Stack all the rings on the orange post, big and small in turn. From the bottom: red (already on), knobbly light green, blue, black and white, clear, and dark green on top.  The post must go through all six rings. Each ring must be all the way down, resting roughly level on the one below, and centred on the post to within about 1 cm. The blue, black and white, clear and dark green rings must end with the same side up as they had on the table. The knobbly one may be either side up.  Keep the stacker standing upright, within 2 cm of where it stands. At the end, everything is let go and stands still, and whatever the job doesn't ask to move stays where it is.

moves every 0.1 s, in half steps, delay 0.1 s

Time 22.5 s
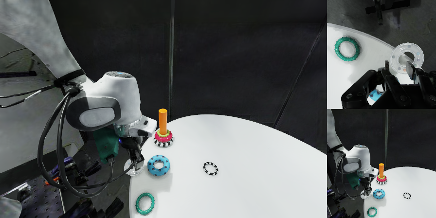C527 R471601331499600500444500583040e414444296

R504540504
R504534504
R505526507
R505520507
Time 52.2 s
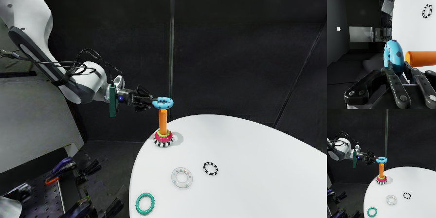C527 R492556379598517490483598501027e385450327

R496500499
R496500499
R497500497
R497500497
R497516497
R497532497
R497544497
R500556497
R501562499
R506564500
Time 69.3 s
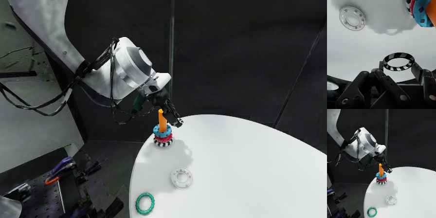C527 R514567359557582502495500600060e409444304

R433422542500480500490
R459446525500488500490
R476466533501488501490
R491480535501490501490
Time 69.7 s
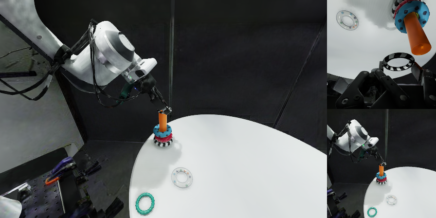C527 R503558366557582508485501599060e402440297

R498486541501490501490
R502490542503490500490
R508490542503492500490
R518494537503494500490
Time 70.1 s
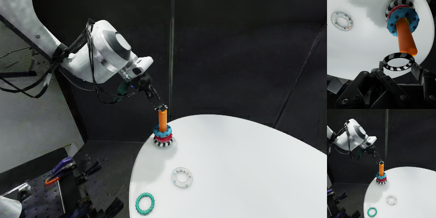C527 R499558371555583511480501598060e401439297

R523494534504494498490
R529494534504496498490
R532496534504496498490
R530496535504496498490
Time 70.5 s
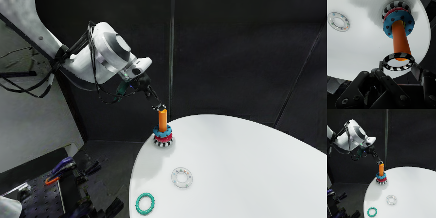C527 R497559374555583511478502597060e401440298

R530496535504496498490
R530492532505496497490
R530490527507496498490
R531486522507498498490
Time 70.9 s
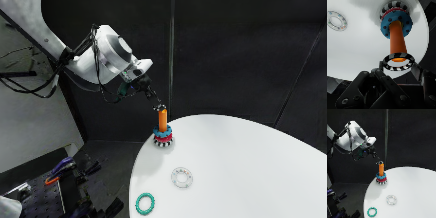C527 R497560376555583512476502597060e402441300

R532486518505498497490
R531484517
R531484517
R528488511
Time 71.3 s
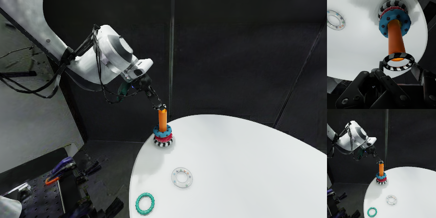C527 R498560378555582513476501597060e402441301

R520494507
R510498504
hold
hold
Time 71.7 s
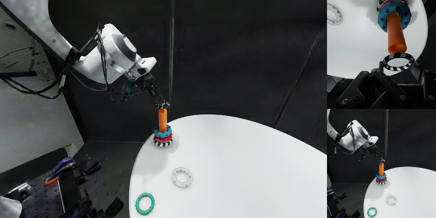C527 R501559379556582514475500597060e403441302

hold
hold
R498500496
R498500496
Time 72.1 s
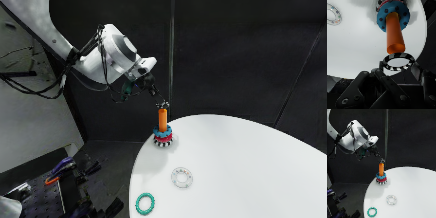C527 R501559379556582514475500597060e404442303

R498500496
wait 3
R497514497
R497530497
R499542499
R499548501
R500548503
R503544505
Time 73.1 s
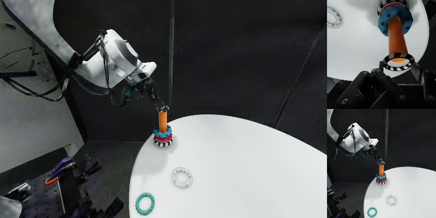C527 R501564378555582514474501597060e405443305

R506540508
R507540507
R508556509
R508572509
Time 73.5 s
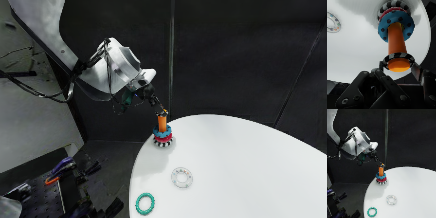C527 R500570378555582514474501597060e407444308

R509560511
R511562512
R511558512
R511554512
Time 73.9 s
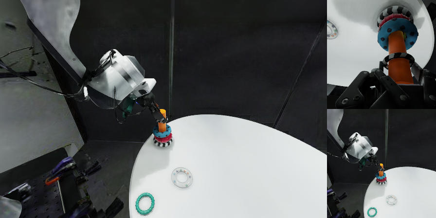C527 R500578378555582513475501597060e410448314

R509552511
R509538511
R509532511
R508528509
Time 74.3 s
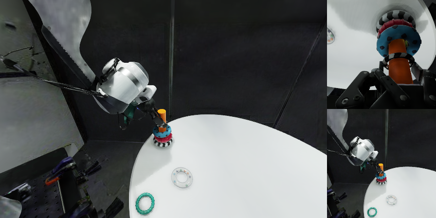C527 R500585378555582513475502597060e412452319

R506526508
R505526507
R505526507
R505526507
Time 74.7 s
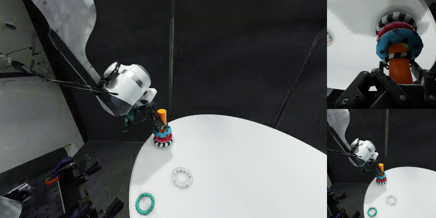C527 R501587378556582513475502597060e413453322

R503522508
R503518508
R503512508
R500510508
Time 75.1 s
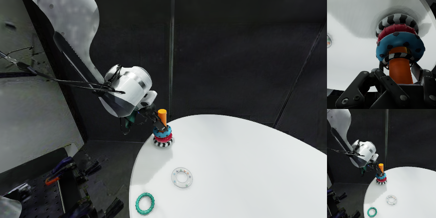C527 R501590378556582513475502597060e414455323

R500508508
R500508508
R502506507
R502504504
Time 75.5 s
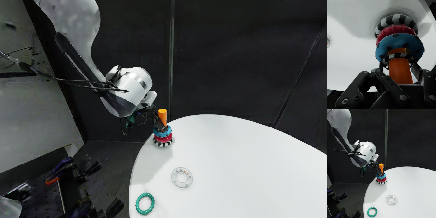C527 R501591379556582514475501597060e415455324

hold
hold
hold
hold
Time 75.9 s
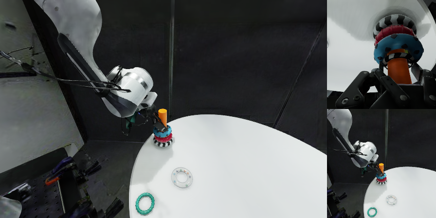C527 R501591379556582514475500597060e415456324

hold
hold
hold
R499498499500500500528
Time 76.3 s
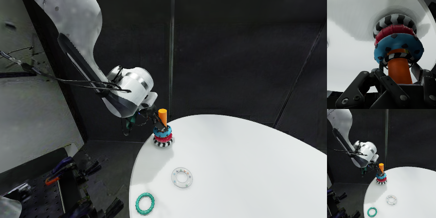C527 R501591379556582514475500597060e415456324

R500498497500500500528
R481488494500500500528
R461478489500500500519
R440468471500504500510
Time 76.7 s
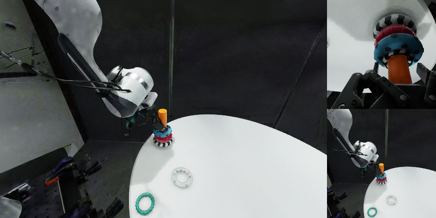C527 R501591379555582514475500597082e415455324

R422456452500506500500
R428454446499508499500
R443460425498514496500
R461468406498520496500
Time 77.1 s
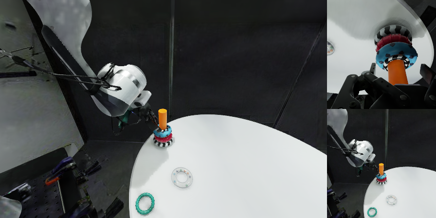C527 R493588376554583515476498597088e412451319

R470478390498524496500
R485488382497526497500
R496494381498528496500
R505498384498528496500
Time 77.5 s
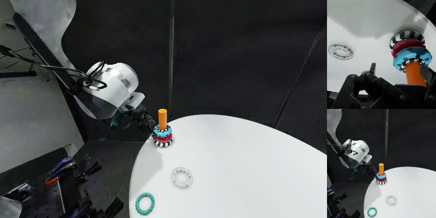C527 R491587363555583509486499599088e409447312

R519508391498528496500
R531516402498528496500
R540524410498528496500
R549534418497528497500
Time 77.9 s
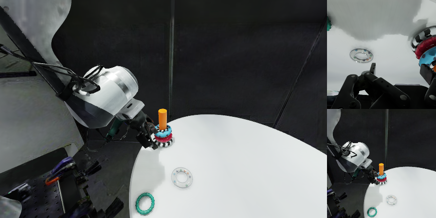C527 R494589348556583502498499600088e411446309

R558544426497528497500
R568550432497526497500
R554540454497518497500
R552540460497516497500
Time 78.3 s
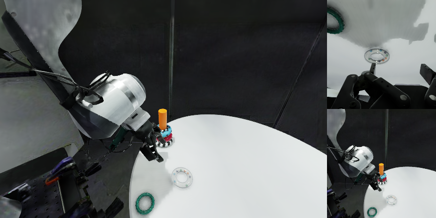C527 R501594337556583494511499599088e416449311

R546538466499516499500
R545538468499516499500
R541534469500514500500
R534532477500512500500
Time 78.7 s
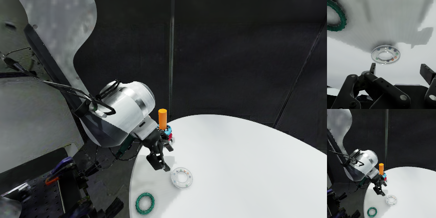C527 R508598331556582489519500598088e421453314

R523524486500508500500
R519520490501508501500e524514497
R515518492501506501500e521512495
R516514488501508501500
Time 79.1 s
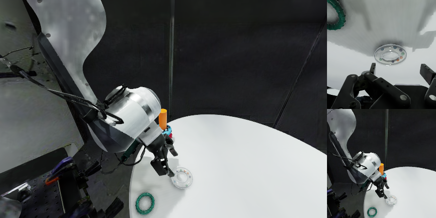C527 R512601329556582487522500597088e424456315

R516514485500508500500
R516514488499508499500
R515516489499508499500
R514514491499506499500
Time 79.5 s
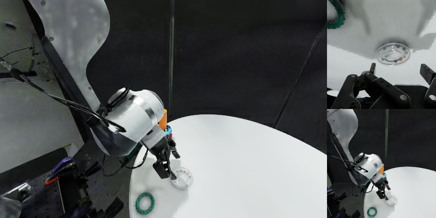C527 R514602327555582486525500597088e427457314

R509512492e513508498
R507508495e510504495
R505504497
R505502494
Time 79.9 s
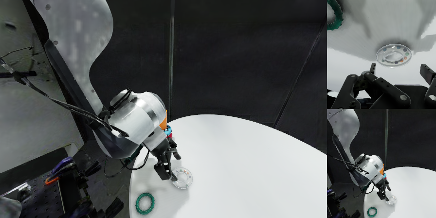C527 R514604327555582486526499597088e428458314

R505502494
R504502496
R503502497
hold
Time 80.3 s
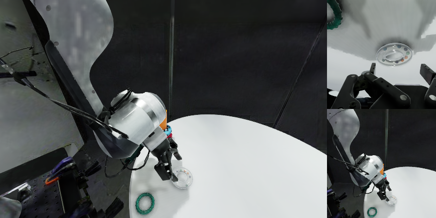C527 R515604326556582485527499596088e428458314

hold
hold
hold
hold
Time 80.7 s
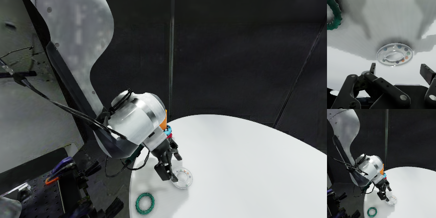C527 R515604326556582484527500596088e428458314

R499520499
R497536497
R499540499
R506542500
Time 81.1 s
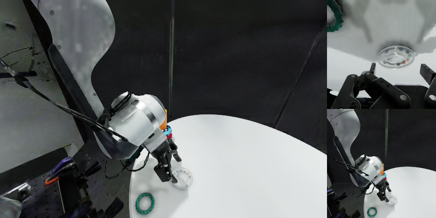C527 R514606325555582484527501596088e429459314

R513538501e534524492
R516532501e533522484
R516526501
R517516499
